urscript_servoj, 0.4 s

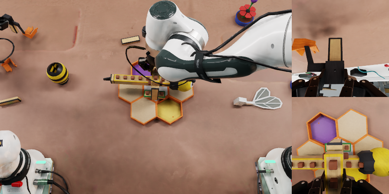R joints 42 15 15 -110 -4 127 63, 337 -11 202, 0 1 -100, -6 -100 -1, 32. L joints 13 26 11 -116 -92 140 -55, 665 702 123, 68 -35 -65, 44 90 -2, 38. Camera -89 19 1042, 36 1 -93, 0 -100 -2
servoj([0.7332, 0.2607, 0.2569, -1.9220, -0.0713, 2.2108, 1.0985]) # right
rq_move(162) # right
servoj([0.2214, 0.4510, 0.1860, -2.0232, -1.6097, 2.4408, -0.9557]) # left
rq_move(144) # left

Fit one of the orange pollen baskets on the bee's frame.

servoj([0.7366, 0.2611, 0.2530, -1.9375, -0.0697, 2.2255, 1.1007]) # right
rq_move(255) # right
rq_move(254) # left
